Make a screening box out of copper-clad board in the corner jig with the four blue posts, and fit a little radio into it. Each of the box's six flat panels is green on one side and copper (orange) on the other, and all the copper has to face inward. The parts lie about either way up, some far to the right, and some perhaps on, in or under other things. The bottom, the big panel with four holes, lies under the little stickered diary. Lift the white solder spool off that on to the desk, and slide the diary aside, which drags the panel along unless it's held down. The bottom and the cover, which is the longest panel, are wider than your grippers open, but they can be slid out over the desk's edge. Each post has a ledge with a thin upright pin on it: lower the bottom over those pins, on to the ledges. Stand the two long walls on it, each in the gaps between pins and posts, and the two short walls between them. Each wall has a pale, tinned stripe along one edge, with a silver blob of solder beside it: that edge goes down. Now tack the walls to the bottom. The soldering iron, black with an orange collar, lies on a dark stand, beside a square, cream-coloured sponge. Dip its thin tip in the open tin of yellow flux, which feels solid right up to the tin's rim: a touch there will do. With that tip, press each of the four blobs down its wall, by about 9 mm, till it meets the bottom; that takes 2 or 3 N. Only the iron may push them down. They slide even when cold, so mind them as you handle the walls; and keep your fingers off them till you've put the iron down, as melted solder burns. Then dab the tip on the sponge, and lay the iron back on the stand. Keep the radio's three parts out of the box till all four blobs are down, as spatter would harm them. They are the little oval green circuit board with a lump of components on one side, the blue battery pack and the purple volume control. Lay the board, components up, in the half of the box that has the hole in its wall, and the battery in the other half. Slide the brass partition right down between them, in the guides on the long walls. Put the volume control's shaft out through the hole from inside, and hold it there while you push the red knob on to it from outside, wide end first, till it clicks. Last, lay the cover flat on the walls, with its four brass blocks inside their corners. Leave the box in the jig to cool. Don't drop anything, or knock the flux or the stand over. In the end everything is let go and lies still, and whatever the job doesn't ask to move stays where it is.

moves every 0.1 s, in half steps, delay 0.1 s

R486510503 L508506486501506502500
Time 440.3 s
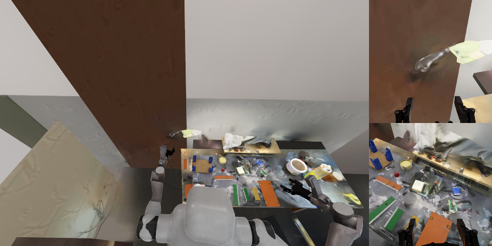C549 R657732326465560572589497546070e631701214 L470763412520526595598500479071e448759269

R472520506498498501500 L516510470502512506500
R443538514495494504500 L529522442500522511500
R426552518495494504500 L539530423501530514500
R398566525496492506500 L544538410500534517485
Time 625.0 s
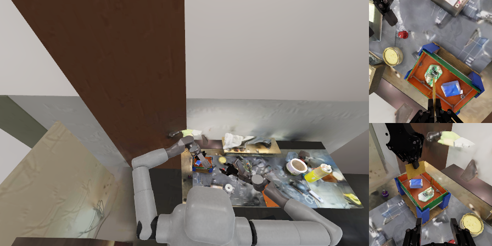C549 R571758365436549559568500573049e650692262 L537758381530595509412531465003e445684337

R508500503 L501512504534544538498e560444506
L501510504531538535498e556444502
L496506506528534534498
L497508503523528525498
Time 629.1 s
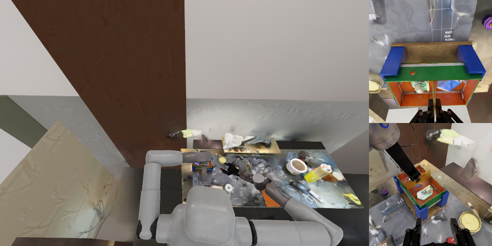C549 R572758366437550559568500573049e650691262 L538771381504593535401501511003e462676339

L501506502
L501508502
L500508500
L500506500
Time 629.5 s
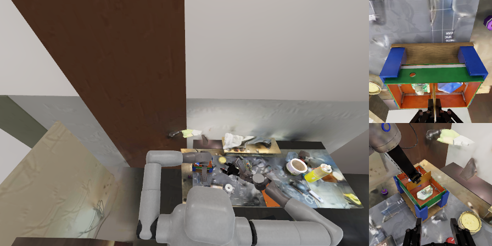C549 R572758366437550559568500573049e650691262 L538772381504593535401501511003e462676339

L500504500
L500504500
hold
hold
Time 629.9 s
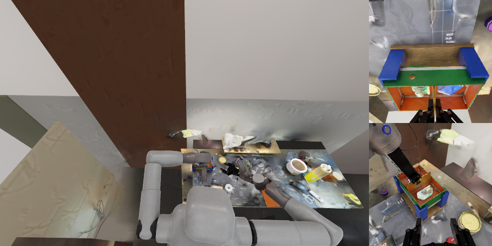C549 R572758366437550559568500573049e650691262 L538773381504593535401501511003e463677339

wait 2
L501502502498500501498
L501506502
L500508500
L498510501
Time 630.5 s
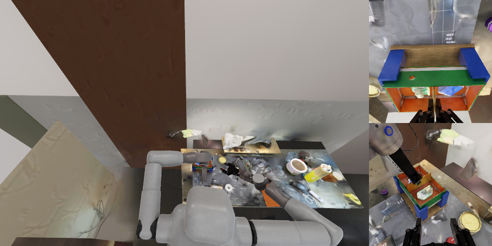C549 R572758366437550559568500573049e650691262 L538774381504594535401500511003e463677339

L498510501
L498512501
L500512500
L500512500
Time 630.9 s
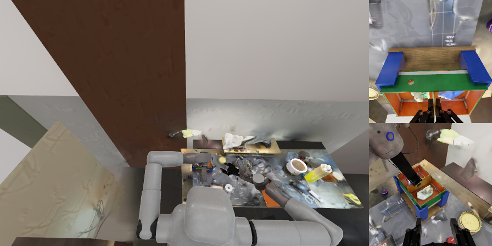C549 R572758366437550559568500573049e650691262 L538776381504594535401501511003e463679339

L500512500e496520501
L500512500e496520501
L499508498
L498504501
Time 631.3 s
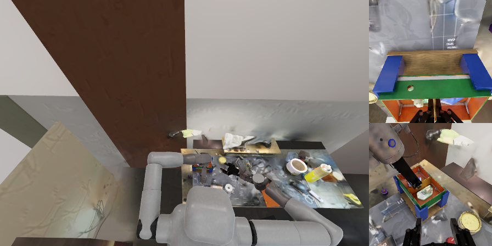C549 R572758366437550559568500573049e650691262 L538778381504594535401500511003e463681339

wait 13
L497504499498500501514
L497504499498500501513
L500502500498500501511
hold
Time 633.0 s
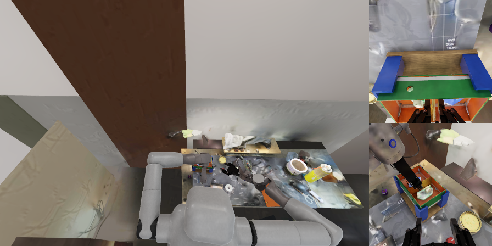C549 R572758366437550559568500573049e650691262 L538778382504594534401500511015e463682339

hold
hold
hold
L499488498
L499476498
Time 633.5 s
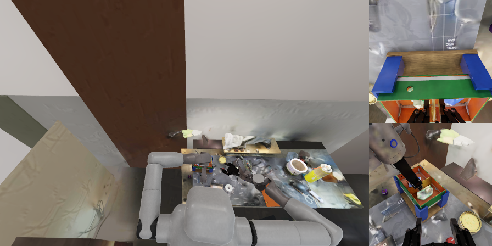C549 R572758366437550559568500573049e650691262 L538778381503594533401500511015e463681339

L499456498
L499444496
L497450493496494491500
L494462490490488485500
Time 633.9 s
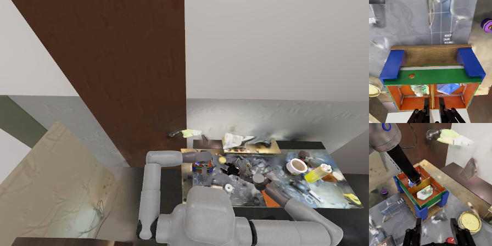C549 R572758366437550559568500573049e650691262 L538769380505595532400502509015e459678339

L484480487482480475500
L483488483477474468500
L472498479468466461500
L471500475463462454500
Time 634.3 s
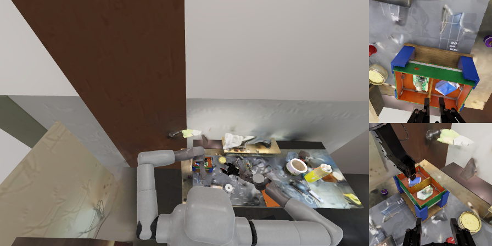C549 R572758366437550559568500573049e650691262 L535766376522596518403524489015e446680337

L465502477464456452500
L468502472465456454500
L467506470465454454500
L466510473467454455500
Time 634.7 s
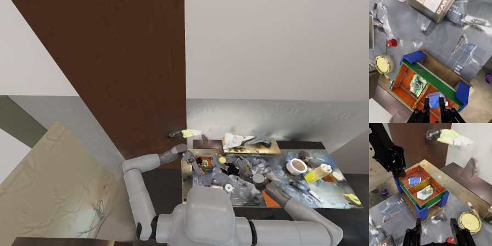C549 R572758366437550559568500573049e650691262 L530766371550586505426546452015e426689330

L466514473468452457500
L468516472467450459500
L467520470468446461505
L465524471470446462505
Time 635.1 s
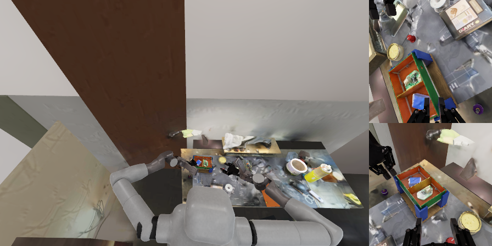C549 R572758366437550559568500573049e650691262 L524768367572568511465549420016e411698317

L467528470469444465500
L468530474470442467500
L471532475469442471500e468538435
L470536477468442474500e477538442
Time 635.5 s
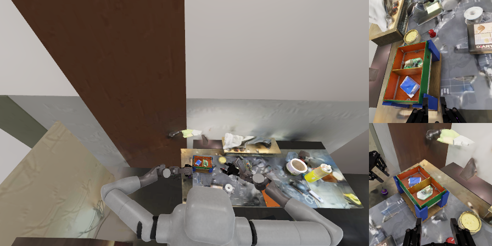C549 R572758366437550559568500573049e650691262 L518773364578554531514534407019e402705304

L473532480472446477500
L474532482473450480500
L480526486478458483500
L484520487482462486500
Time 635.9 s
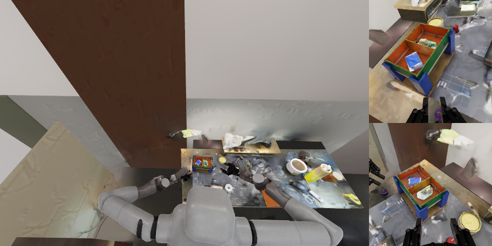C549 R572758366437550559568500573049e650691262 L512779362571549550551512415019e400711297

L487516490485470489500
L494510490487478490500
L495506493493486492500
L498502494496492495500
